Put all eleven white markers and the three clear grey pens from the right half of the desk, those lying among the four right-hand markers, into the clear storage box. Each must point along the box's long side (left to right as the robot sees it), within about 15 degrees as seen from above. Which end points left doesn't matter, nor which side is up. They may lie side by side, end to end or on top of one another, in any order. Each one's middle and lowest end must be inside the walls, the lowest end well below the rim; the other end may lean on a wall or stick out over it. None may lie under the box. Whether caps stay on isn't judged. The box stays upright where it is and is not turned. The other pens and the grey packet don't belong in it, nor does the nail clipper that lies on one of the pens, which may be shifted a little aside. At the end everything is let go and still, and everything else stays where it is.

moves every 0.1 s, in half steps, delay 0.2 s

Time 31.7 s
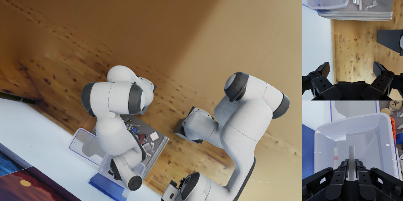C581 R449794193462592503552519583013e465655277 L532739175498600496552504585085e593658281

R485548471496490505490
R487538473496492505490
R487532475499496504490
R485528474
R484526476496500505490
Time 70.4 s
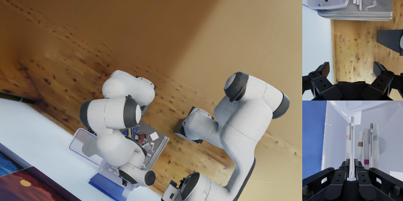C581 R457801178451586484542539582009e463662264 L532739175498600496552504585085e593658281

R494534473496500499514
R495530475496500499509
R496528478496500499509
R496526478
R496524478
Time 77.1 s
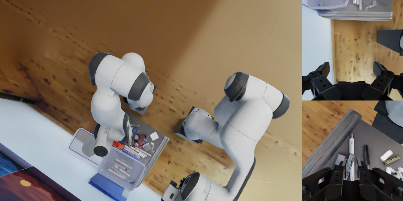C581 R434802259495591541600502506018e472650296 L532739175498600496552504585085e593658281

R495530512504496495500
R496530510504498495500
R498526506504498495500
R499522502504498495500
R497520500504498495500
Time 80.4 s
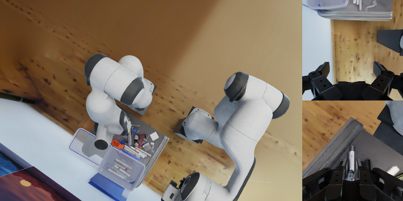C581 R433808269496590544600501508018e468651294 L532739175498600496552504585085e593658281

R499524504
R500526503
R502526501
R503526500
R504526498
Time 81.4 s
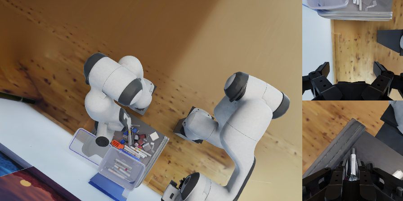C581 R432809271494590543600503509018e466651293 L532739175498600496552504585085e593658281

R502520494498502496500
R501516496
R500510497
R498504496
hold
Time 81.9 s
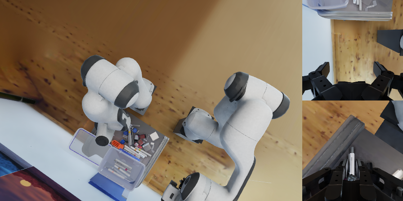C581 R433812271496591542600501508018e463651291 L532739175498600496552504585085e593658281

hold
R499496502
R500496503
R500496503
R500496503
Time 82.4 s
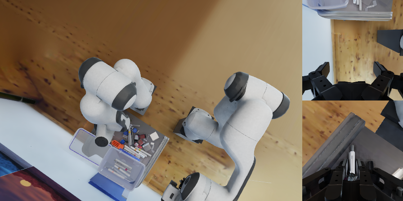C581 R433812270496591542600500508018e462652290 L532739175498600496552504585085e593658281

R500496503
R500496503
R500496503
R500496503500500500482
R500496503500500500482
R500496503500500500484
R500496503500500500491
R500496503500500500491
R500496503500500500491
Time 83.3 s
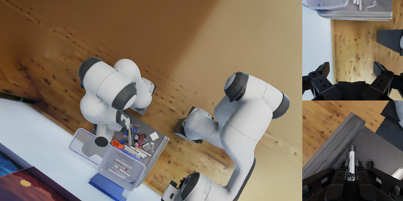C581 R433812270496591542600500508009e462652290 L532739175498600496552504585085e593658281

R500496503
R500496503
R502496501
hold
R500486500
R500476500
R503452497
R505432494
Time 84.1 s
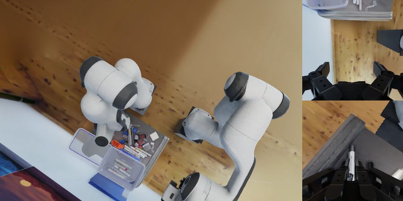C581 R432811271496591542600501508009e465651293 L532739175498600496552504585085e593658281

R514418459498484499491
R521412428498472499491
R529410400498462499491
R533412383498458499491
R533420383500460497491
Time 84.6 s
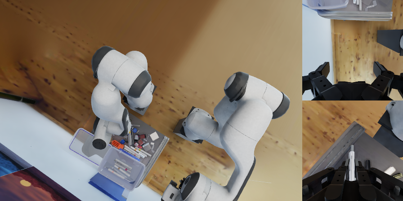C581 R433798265493590542599500516009e476650301 L532739175498600496552504585085e593658281

R534428389501462496491
R530448414501472493491
R525466434502480491491
R521484460502488491491
R520496475502494491491
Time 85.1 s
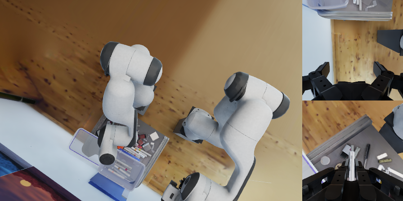C581 R436785248482591539593502538009e482650307 L532739175498600496552504585085e593658281

R520502483504498493491
R520504486504498493491
R520504483502498494491
R520504483501498493491
R517504483502500494491
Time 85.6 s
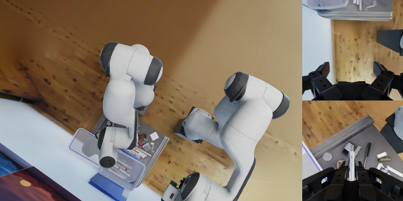C581 R436784247482591539592501540009e482650308 L532739175498600496552504585085e593658281

R511504488
R505506491
R501510496
R501510498
R500508500
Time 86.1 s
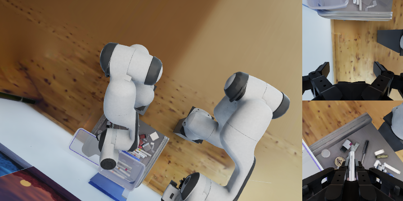C581 R438783245484591539592499540009e482650307 L532739175498600496552504585085e593658281

R498504499
hold
R496498499
R496498502
R496498502
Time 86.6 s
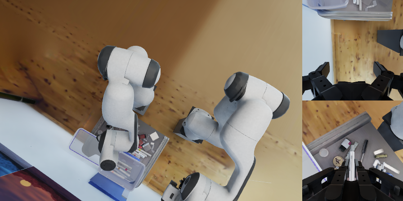C581 R438784245485590540592497540009e480650305 L532739175498600496552504585085e593658281

R496498502
R497498503
R497498503
R497498503
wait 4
R502498489497496500491
R504498477497492500491
R511496448500484500491
R517494422501476498491
R521498415501472498491
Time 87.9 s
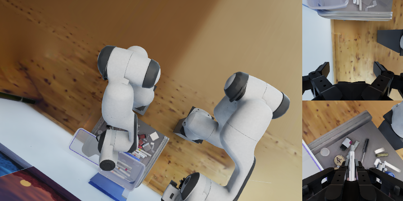C581 R438784243484591539592499540009e480650304 L532739175498600496552504585085e593658281

R523504406505470497491
R523510403508468497491
R520514398510466498491
R513514421510474498491
R513514418511472496491
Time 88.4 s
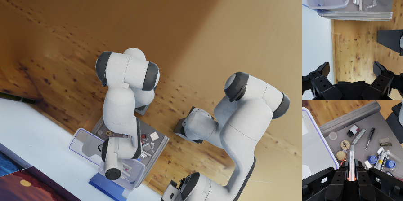C581 R443782226479592533584500554009e478650298 L532739175498600496552504585085e593658281

R513512416513470498491
R515510404511468499491
R513510424511474499491
R516512421511472499491
R514512417511470499491
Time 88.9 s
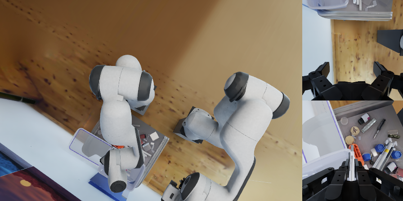C581 R446782212476592531576499565009e473651288 L532739175498600496552504585085e593658281

R516510405510466501491
R512512423510474501491
R511540433510470501491
R509566441510464501491
R509578450510464501491
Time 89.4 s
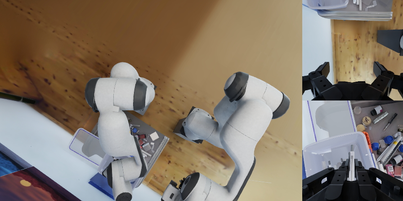C581 R448781200472592528567498574009e469654279 L532739175498600496552504585085e593658281

R510588461508466499491
R508586473506470500491
R504578480504474501491
R500566484504478501491
R499552489503482503491
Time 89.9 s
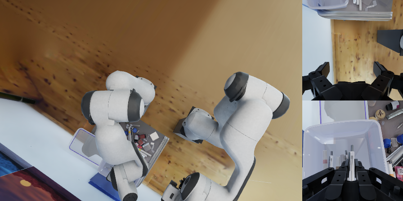C581 R449794195468591526554496584009e465658270 L532739175498600496552504585085e593658281

R499544489502486501491
R501538490502488501491
R499538492500490503491
R500538494502492504491
R500538494502492504491
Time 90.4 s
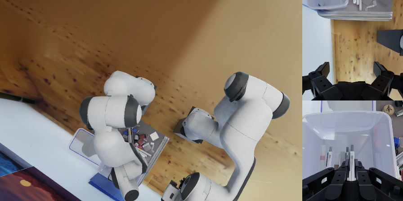C581 R449799195467591524549495587009e463660266 L532739175498600496552504585085e593658281

R502538494502494504491
R502536494500494503491
R501530493500494503514
R499524492500494503509
R499520492500494503509
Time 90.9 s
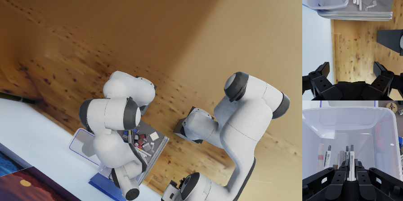C581 R450803195467591524548495587014e462662264 L532739175498600496552504585085e593658281

R499520492500494503500
R501518493500494503500
R502518494
R502514494
R500508494
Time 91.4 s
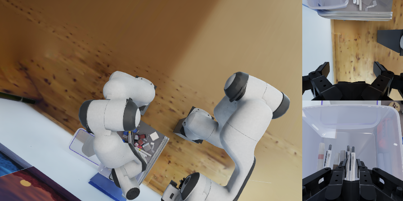C581 R449804195465591523547495588018e462662263 L532739175498600496552504585085e593658281

R498502493
R497498495
R498496496
R500496500
hold
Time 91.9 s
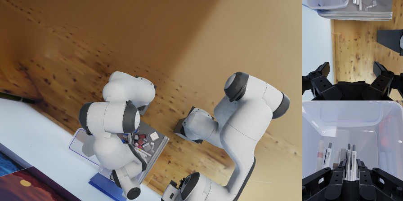C581 R450806194465591523546495589018e462663262 L532739175498600496552504585085e593658281

R500498503
R500498503
R500498503
R500498503
R500498503
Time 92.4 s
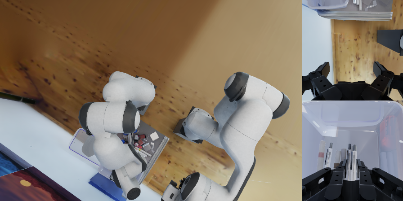C581 R449806194465591523546495589018e462663262 L532739175498600496552504585085e593658281

R500498503
R500498503
R500498503
R500498503
R500498503
R500484503502502501500
R500470503
R500432500502516501500
R503394497500530500500
R508370507497544497500
R511360518494550495500
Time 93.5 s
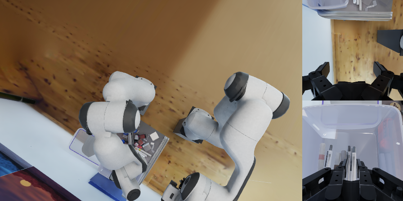C581 R449801194465590527551494586018e463662264 L532739175498600496552504585085e593658281

R520396550488548489500
R526436576485544487500
R529470586485536487500
R529494600482536487500
R534502601476540487500
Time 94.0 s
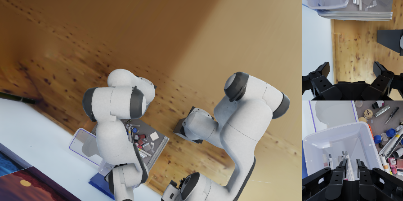C581 R452784201478593531573495568018e469655278 L532739175498600496552504585085e593658281

R529502586477534490500
R527502582475538492500
R528504577474544493500
R529510568474550493500
R527514561473552495500
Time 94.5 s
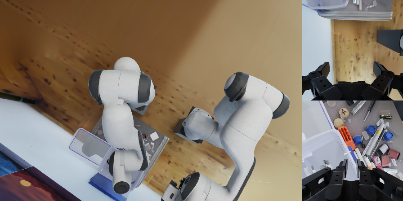C581 R458786213489596525585496552018e475651290 L532739175498600496552504585085e593658281

R526520552473554498500
R527522545473556498500
R521530542477544499500
R517534539482532500500
R511534533486522501500
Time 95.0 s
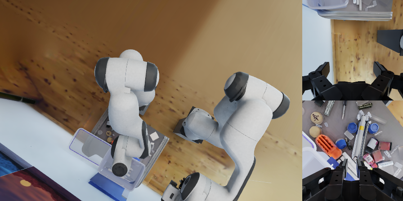C581 R463791222498599515597499524018e479650298 L532739175498600496552504585085e593658281

R508530528489518501500
R508524521490514499500
R508520515491512498500
R506518511493510499500
R506518508493508499500
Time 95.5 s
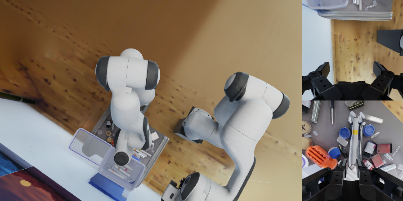C581 R464797228498599511599500515018e480650299 L532739175498600496552504585085e593658281

R508520507494508498500
R506522508494506498500
R506522505496506499500
R506518502497506497500
R506514500497506497500
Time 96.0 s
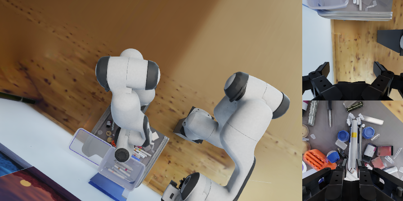C581 R464799230498599510599501514018e479650299 L532739175498600496552504585085e593658281

R503512497497504497500
R504510495496504499500
R504510495496504499500
R503508497497504497500
R500506500
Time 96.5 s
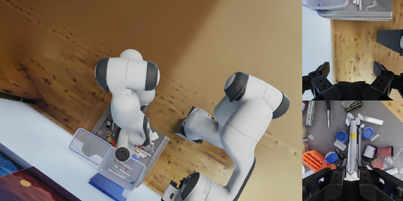C581 R464800230498600509599501513018e479650298 L532739175498600496552504585085e593658281

hold
hold
hold
hold
hold
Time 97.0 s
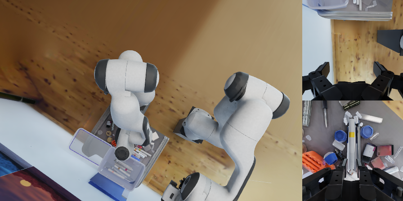C581 R464801230499600509599500511018e479650297 L532739175498600496552504585085e593658281

R498502511
R495508524
R494518532
R494524532
R493526529
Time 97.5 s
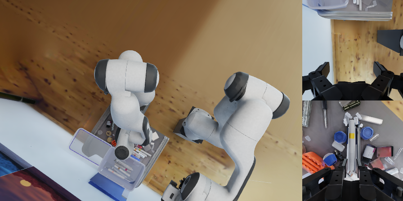C581 R464803232499600509599500512018e478650296 L532739175498600496552504585085e593658281

R496522520
R498520511
R499520504
R499522502
R497518500
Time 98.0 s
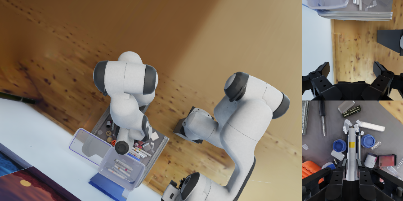C581 R464806236499600508599500511018e477650294 L532739175498600496552504585085e593658281

R499516502
R499514502
R498512499
R498512499
R498510499
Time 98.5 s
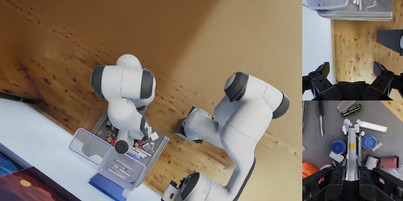C581 R463809236500600508599499512018e475651291 L532739175498600496552504585085e593658281

R500508497
R500504497
R500502497
hold
R500502497
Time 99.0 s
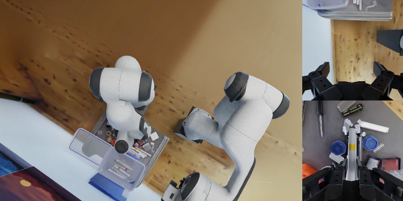C581 R463810236500600508599499512018e474651289 L532739175498600496552504585085e593658281

R500502497
R500502497
R501502496
R501500496
R500500497
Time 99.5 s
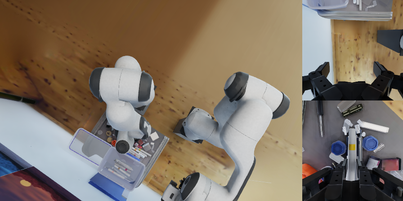C581 R463810236499600509599500512018e474651289 L532739175498600496552504585085e593658281

hold
hold
hold
hold
R499500502500502500482
R499500502500502500482
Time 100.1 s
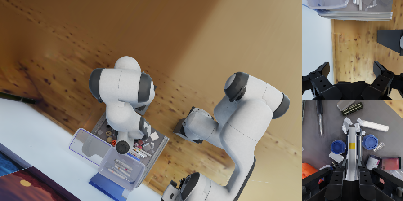C581 R464810236499600509599500512018e474651289 L532739175498600496552504585085e593658281

R499500502500502500484
R499500502500500500488
R500500500500500500488
R500500500500500500488
hold
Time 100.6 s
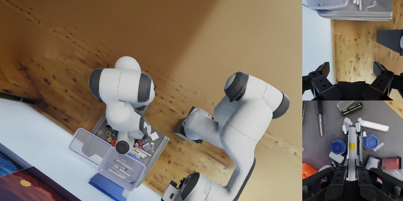C581 R463810236499600509599500511012e474651289 L532739175498600496552504585085e593658281

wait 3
R500488500
R500476500
R500450497
R501422496499496502490
R495394472496482507490
R491376452492468515490
R492372442490462518490
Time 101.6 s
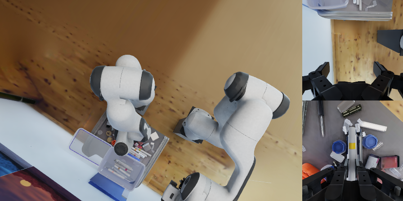C581 R463804234499599511599500514012e478651296 L532739175498600496552504585085e593658281

R492380442491460519490
R496406459494466516490
R498430475497472513490
R501456493498480509490
R503474503500486506490
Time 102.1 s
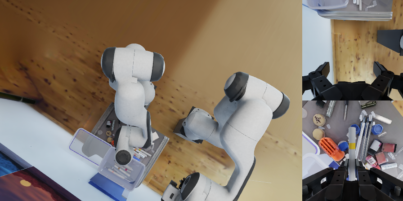C581 R461787223489599505595509531012e484650308 L532739175498600496552504585085e593658281

R505482510502490504490
R505482510502492504490
R505482510500492503490
R506482508500492503490
R505482507499494504490
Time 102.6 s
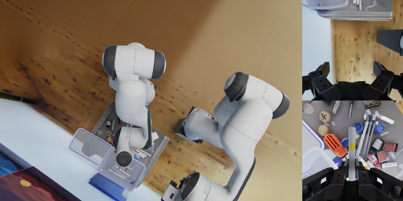C581 R460787223489599505594509533012e485650310 L532739175498600496552504585085e593658281

R503486505
R503490505
R500498506
R499504507
R499508507
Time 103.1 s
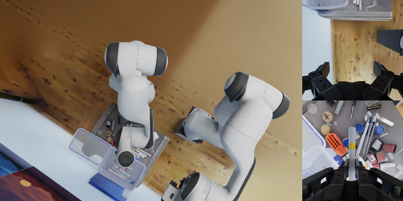C581 R461784223486599504593512536012e487651313 L532739175498600496552504585085e593658281

R500506503
R501504498
R501502496
R501502496
R501502496
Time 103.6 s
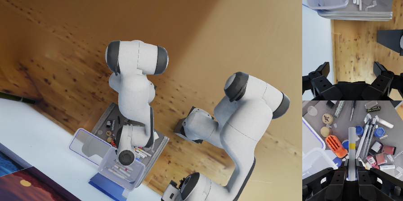C581 R461784224486599504593512536012e487651313 L532739175498600496552504585085e593658281

R501502496
R501502496
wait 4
R499502492500498500490
R497502482499494502490
R493502454496482507490
R487502430495470514490
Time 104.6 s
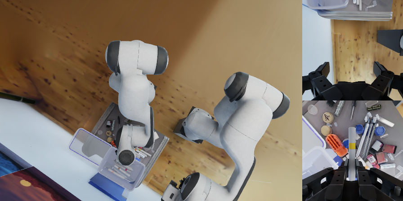C581 R461784223486599503592512536012e487651312 L532739175498600496552504585085e593658281

R481502409493460520490
R480506395493456520490
R486510413495468514490
R485512410497468513490
R485510405492466515490
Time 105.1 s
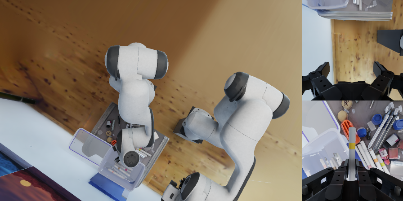C581 R458782209475596491579526555012e486650306 L532739175498600496552504585085e593658281

R487508417492472512490
R487512412491472511490
R485512405489466512490
R489512419492474509490
R486538424495474503490
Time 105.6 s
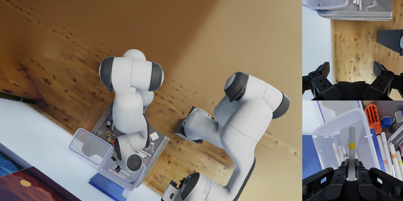C581 R456782197469593479564537568012e481650296 L532739175498600496552504585085e593658281

R485562429496474502490
R482580429497474500490
R483590435500476494490
R483586440501480493490
R481576446500484494490
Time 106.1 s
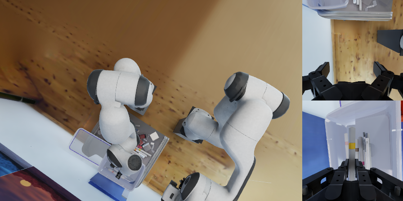C581 R454789188469590471549542577012e469653284 L532739175498600496552504585085e593658281

R483562453498488496490
R485546460497492497490
R486534464
R486528467
R487524470
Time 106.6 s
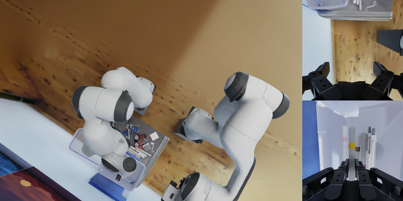C581 R452801183475592470544539581012e456659272 L532739175498600496552504585085e593658281

R487524470
R487524473
R487524473
R484524473
R485520474499500504514
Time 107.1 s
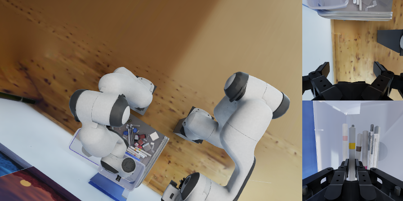C581 R452803182476592469544539581012e453661270 L532739175498600496552504585085e593658281

R484516476498500506508
R484512478498500506508
R484510478498500506500
R483510480498500506500
R483510480498500506500
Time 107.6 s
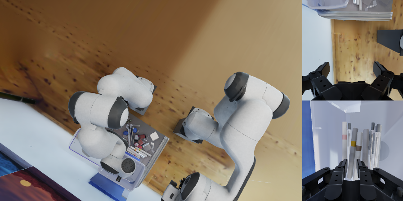C581 R452804181477592469544538581020e452662268 L532739175498600496552504585085e593658281

R486510483
R492508488
R498506493
hold
hold
